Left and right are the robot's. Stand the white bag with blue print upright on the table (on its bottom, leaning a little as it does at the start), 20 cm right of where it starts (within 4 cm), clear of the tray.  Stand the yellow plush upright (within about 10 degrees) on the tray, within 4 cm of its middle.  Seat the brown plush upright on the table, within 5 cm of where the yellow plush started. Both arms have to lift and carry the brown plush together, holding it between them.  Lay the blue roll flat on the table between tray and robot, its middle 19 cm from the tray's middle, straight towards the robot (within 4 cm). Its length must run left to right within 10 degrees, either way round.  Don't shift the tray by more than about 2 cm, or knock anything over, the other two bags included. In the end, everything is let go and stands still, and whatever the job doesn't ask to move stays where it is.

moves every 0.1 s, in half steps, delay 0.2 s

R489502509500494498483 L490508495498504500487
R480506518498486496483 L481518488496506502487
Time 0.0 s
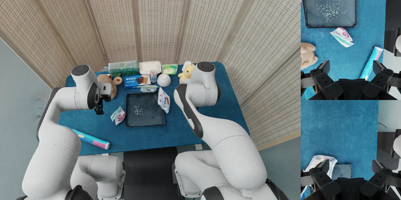C562 R555717354501600498506498400085e560630237 L430714351500600501504501400085e435630232

R459512534497474492486 L464534477492512503490
R443518549497462488500 L447550467488518503500
R424526567494450481500 L430568453484524505500
R412532580490442479500 L417580446482528504500
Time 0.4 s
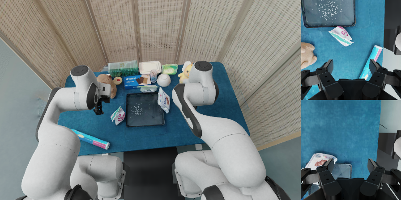C562 R552717355503600498512498401068e561629239 L428715349499600499502499400072e435630232

R401536595486434477500 L409594442480530504500
R392540605484428474500 L403602439480532502500
R387542612480426474500 L405610441480532502500
R385544616476424474500 L407616441482530500500
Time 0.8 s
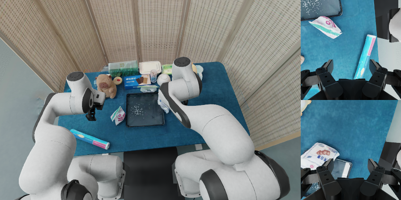C562 R539719364513599498539493408068e559625253 L416726342497599490489490401072e434629234

R383546616474426476500 L415624446484526501500
R385546614470426473500 L420630449486524501500
R398554601466428473500 L434624456488518501500
R412564588464428473500 L445618463490514499500
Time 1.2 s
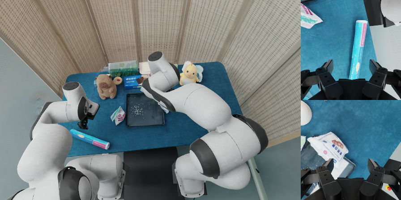C562 R522725379526597498569480430068e553623277 L402741334494598482477481405072e433626241

R438576565464436475500 L458598472492512499500
R460584547466444477500 L466582479494510499500
R482578526472454479500 L473560484496508500500
R495568514475462484500 L479544488496506500500
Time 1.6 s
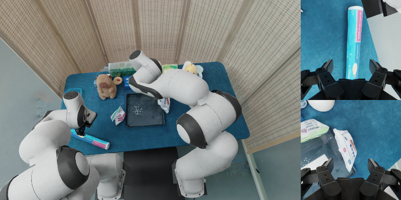C562 R510734390538592496585463462068e546627299 L395757329493597479471477407072e431623253

R501548506481472486500 L487528491
R504530504487480489500 L491518493
R504512504491486491500 L490510495
R502502502495492493500 L490506497
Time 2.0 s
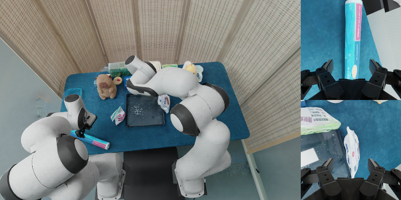C562 R508745392545589493587455482068e542632309 L393763327492597477470475408072e429622260

R502498502497494494500 L492506497
R502498502497496494500 L492506497
R502498500497496494500 L492506497
R502500500497496494500 L492506495
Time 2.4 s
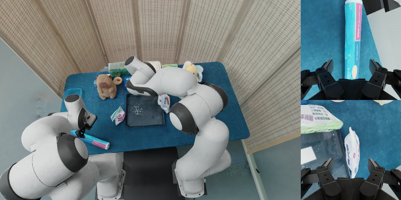C562 R508746392546589493587454485068e541633310 L393763327492597477470475408072e429622261

R502500500497496494500 L492506495
R502500500497496494500 L492506495
R502500500497496494500 L494504495
R502500500497496494500 L494504497
R502500500497496494500 L494504497
L494504497
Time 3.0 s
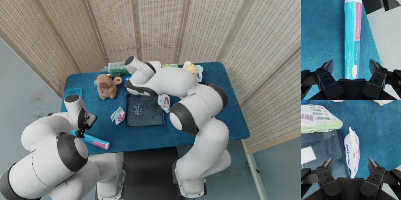C562 R508745392546588493587453486068e541633310 L392763327492597477470475408072e429622261

L494504497
L494504497
L496504498
L498504498
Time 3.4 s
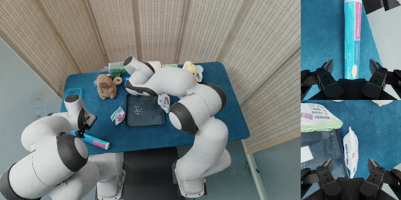C562 R508746392548587493586451488068e541633311 L392764327492597477469475408072e429622261

hold
hold
hold
hold
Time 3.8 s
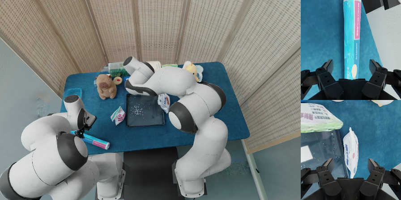C562 R508746392549587493586451488068e541634311 L392764327492597477469475408072e429622262

hold
R506508499 L500510496
R512518497 L501520492
R521536494502498500500 L501538486
R531554491 L502554480500502500500
R537568491 L500566478
R537570493 L500568478
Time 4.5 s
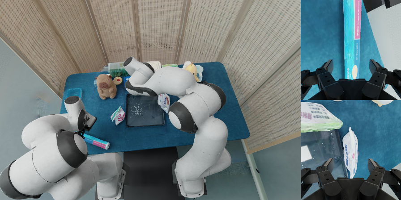C562 R509747392549587492586450489068e541634312 L391767326492597477468476408072e428622264

R535564495 L500564482
R526552496504502504500 L499550488
R520542496506502505500 L499542492
R514536497506502505500 L499534494
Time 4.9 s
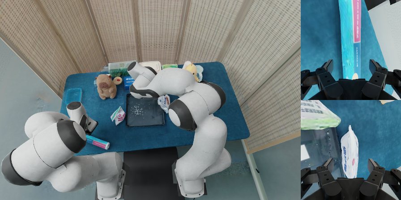C562 R514756391550586492586449491068e541635314 L391776323492597478465476409072e425622273

R512532497508502505500 L496528496500494502500
R512530497508502505500 L496524496500494502500
R512528497506504505500 L496522496500494502500
R512528497506504505500 L496520498500494502500
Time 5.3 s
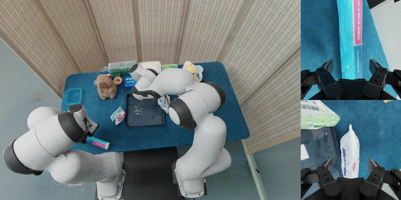C562 R516759391550586492586449491068e541636315 L391781322492597478465476409072e423623279

R512528497506504505500 L498520498500494502500
R510526499508504505500 L498518498500494502500
R508522499508504505500 L498512500500494502500
R506518499506504505500 L498508502500494502500
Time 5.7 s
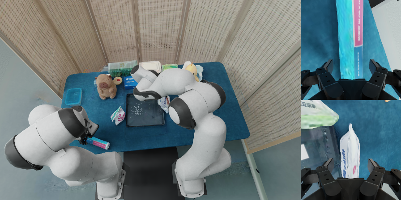C562 R517762390550586492586449491068e541636316 L391783321493597478465477409072e422624283

R504514498506504505500 L498504504500494504500
R504512498506504505500 L498500504500494504500
R504512498506504505500 L496500504
R504512498506504505500 L498500504
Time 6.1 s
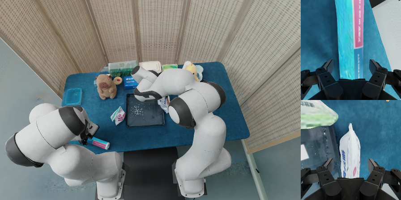C562 R518763390550586492586449491068e541636316 L391785321493597478466476409072e421625285

R504512498506504505500 L498500504
R502512498506504505500 L498500504
R504510498506502503500 L498500504
R502506496 L498500504
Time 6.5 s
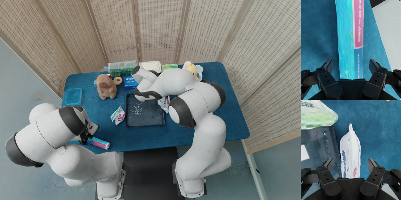C562 R518763390549587492586450490068e541636316 L391785321492597478466476409072e421625285

L498500504
L498500504
hold
hold
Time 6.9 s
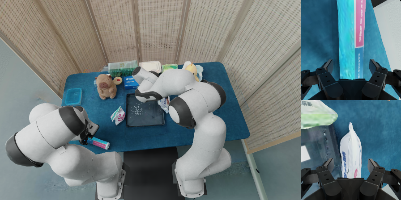C562 R518764390549587493586451490068e542636316 L391785321492597478468476408072e421625285

hold
R502496498
R502496498
R502494500
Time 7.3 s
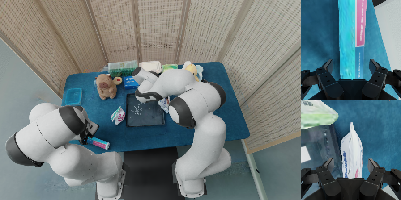C562 R518765390549587493586451489068e542636316 L390785321492597478468476408072e421625285

R502494500
R502494500
R502494500
R502496500
R502496498
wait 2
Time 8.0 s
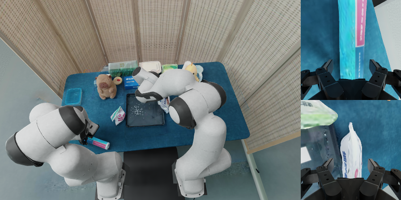C562 R518764390549587494586451489068e542636316 L391785321492597478468476408072e421625285

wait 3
R500500500500500502460 L500500498498500500460
R500500500500500502460 L500500498498500500460
R500500500500500500460 L500500500500500500460
R500500500498500500460 L500500500500500500460
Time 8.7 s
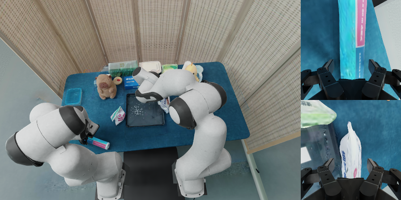C562 R518764390548587494587451489060e542636315 L391785321492597477468476408064e421625285

R498500500498500500460 L500500500500500500460
R498500498498500500464 L500500500500500500460
R498500500498500500466 L500500500500500500460
R498500500498500500466 L500500500500500500460
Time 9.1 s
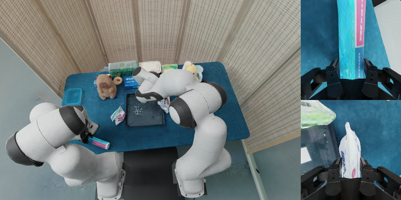C562 R519764390548587494587451488034e542636315 L391785321492597477468476408046e421625285

R498500500498500500466
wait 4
R500486500 L502486500
R502474500 L502470500
R510446499 L504442500
R520422500 L508414503
R552406499 L511382507506498499490
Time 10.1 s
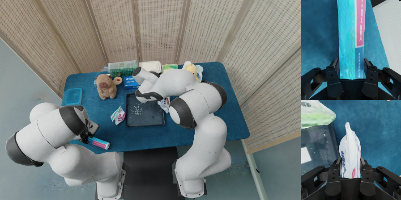C562 R519764390548587495587451488033e542635315 L391784321491597475468474409046e422624283

R582404499 L517358508508498497490
R619426495 L527338509509498495490
R643452491 L535326509511500493490
R656474486 L555328519511498493490
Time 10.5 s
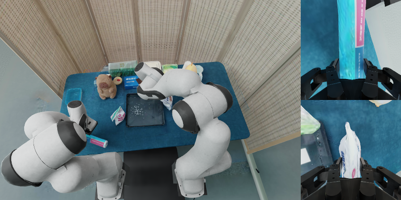C562 R525754393549587496586451488033e545632310 L390771321490596473471471409046e427623268

R658488490 L570334530511498493490
R645494495 L596368551511496493490
R633496498 L614400567509492495490
R606508500 L632442574507486495490
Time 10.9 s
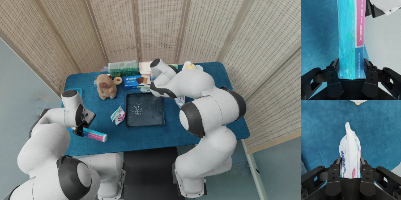C562 R548751392548587492586451487033e551628304 L396747325491596474473472408046e433625245

R586522500502494500490 L640472577503484494490
R556536501502494500490 L647490560501480494490
R536546501 L650498546498478496490
R518548506 L653498516498474496490
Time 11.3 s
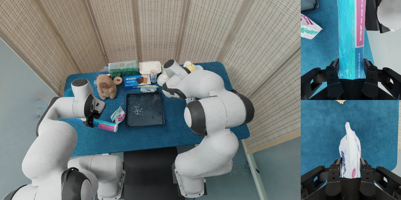C562 R565753392548587492586451487033e555628303 L415737336493597478478477405046e433626241

R509548509 L655496494498472496490
R505540511 L653498470501472494490
R505532511 L651500455501474494490
R507522511 L647514453503476494490
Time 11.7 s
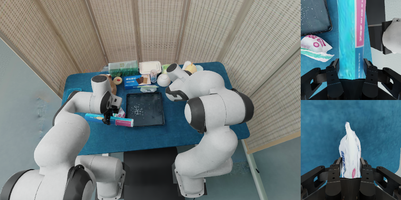C562 R568760391548588492587452489033e556629306 L438738338495597476490476404046e433625246

R507514513 L645528455502476496490
R507506513 L637552468504480496490
R507504513 L632572484505482494490
R505504512 L622596501503486494490
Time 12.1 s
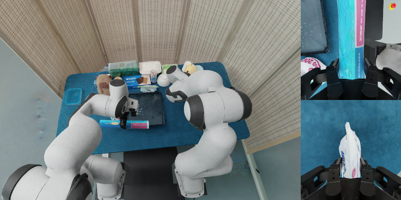C562 R568764391548588492587452490033e556630308 L461741332498597474501474403046e434625246

R505504512 L618610511501488494490
R505504511 L599620517499490494490
R505504509 L587620518499492494490
R503502506 L564612520499492494490
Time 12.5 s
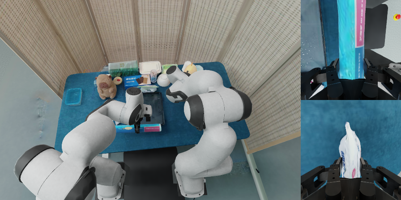C562 R568764391548587493587451489033e556630308 L479753330499597477506477403046e438623257

R501502506 L549606518499494494490
R500502504 L531592517499494494490
R500502504 L519580516501496494490
L511566515
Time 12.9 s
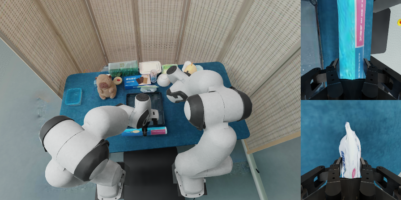C562 R568764392548587494587451489033e556630309 L488770330500597475507475403046e444623277

L505556516
L503542516
L500534518
L498522520
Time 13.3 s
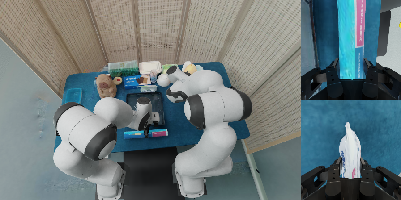C562 R569764392548587494587451489033e556630309 L490780329501596474508474404046e448626289

L498514520506498499490
L496508520506498499490
L494502520506498499490
L494500520506498499490
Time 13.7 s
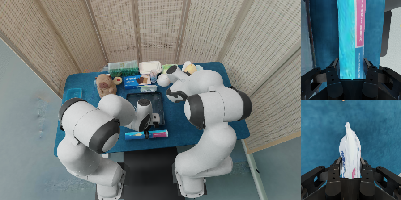C562 R569764393548587494587451489033e556630309 L490784329501596473508473404046e449628294

L494498520506498499490
L494498520506498499490
L494498520506498499490
L492498519506498499490
L492498519506498499490
L493498515
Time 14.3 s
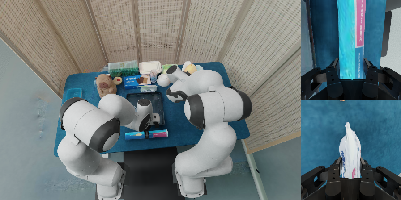C562 R569764393548587494587451489033e556630309 L490784329502596473508473404046e450628294

L493500513
L493500513
L493500509
L493500507
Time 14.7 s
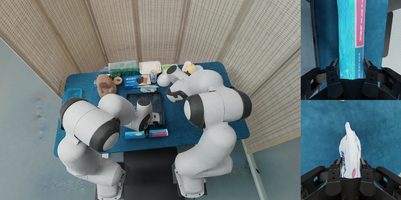C562 R569764393548587494587451489033e556630309 L490784330502597474509474404046e449628295

L495500508
L495500508
R498502498500500500540 L495500508502500500516
R498502498500500500540 L495500506502500500516
R498502498500500500540 L495500506502500500516
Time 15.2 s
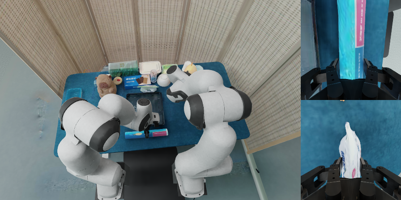C562 R569764393548587494587451489033e556630309 L490784331502597475509475404046e449628295

R498500498500500500540 L495500506502500500510
R498496498500500500534 L493500505
R498496498500500500525 L494500503
R498496498500500500516 L494500503
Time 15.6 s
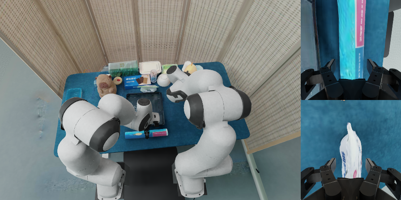C562 R569765393548587493587451489064e556631310 L490784331502597475509475404062e449628295

R498496496500500500506 L494500503
R498496496 L494500503
R498496496 L494500503
R498496496 L494500503
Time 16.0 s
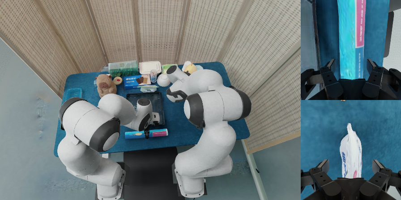C562 R569765393548587493587451489085e556631310 L490784331502597475509475404062e449628295

R498496496 L496500504
R498496496
R498496496
R498496496
R492484497 L498486500
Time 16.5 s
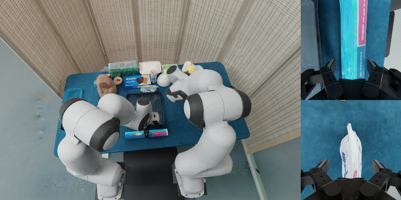C562 R569765393548587494587451489085e556631310 L490784332502597475509475404062e449628294

R486470497 L498472500
R474446500 L498444500
R464424499 L496418500
R450398501 L494386499
R442380501 L494364499
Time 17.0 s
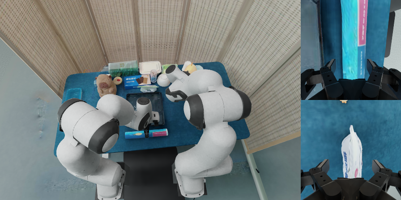C562 R567762394549587495587451489085e555630308 L490782333502597476509476403062e448627291

R457370526499504510500 L490344501500498496500
R476368548501506516500 L486332503501498494500
R507382579504508526500 L473330508501498492500
R529398599503510532500 L465334513501500490500
